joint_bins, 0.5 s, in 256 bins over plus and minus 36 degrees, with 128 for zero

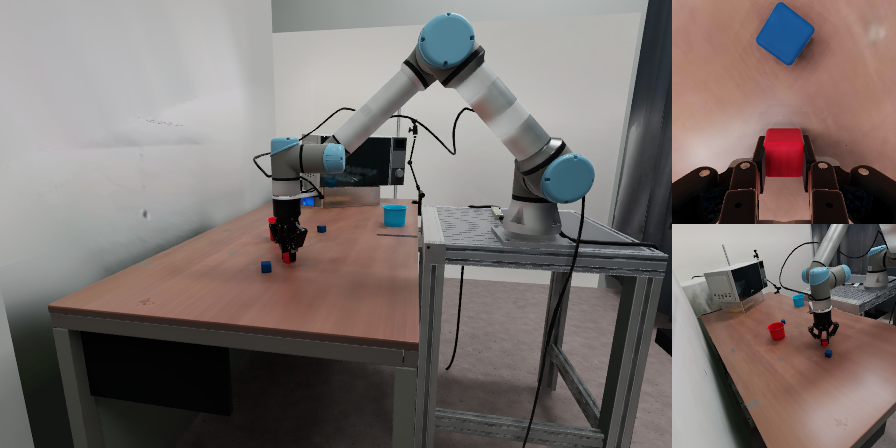R joints 5 -46 89 -132 -90 126, 667 185 25, -2 0 -100, 85 -53 -1, 27. Camera 335 1171 356, 19 -96 -23, -98 -20 0

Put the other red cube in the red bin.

105 117 110 157 128 105 0
